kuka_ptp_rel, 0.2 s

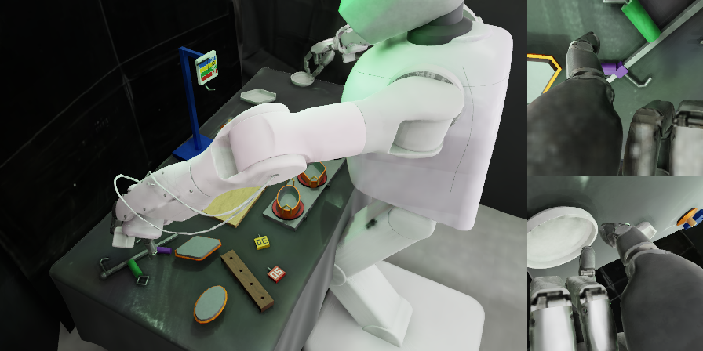R joints 45 -69 25 50 -75 4 23, 458 -543 57, 21 45 -87, -86 51 6, 19, tips -42 -82 196, -40 -107 195, -24 -79 95, -4 -81 90, 15 -87 80. L joints 105 -45 -64 53 -97 -22 22, 542 457 67, 13 30 -95, 89 -45 -2, 94, tips -59 47 196, -61 158 195, -25 78 98, -4 80 93, 15 85 83. Camera -16 879 870, 32 -66 -68, -90 -43 -2

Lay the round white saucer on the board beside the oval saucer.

R: PTP_REL {A1 0.02, A2 1.19, A3 -0.21, A4 -1.60, A5 -0.33, A6 -0.37, A7 0.70}
R: GRIP(22.0)
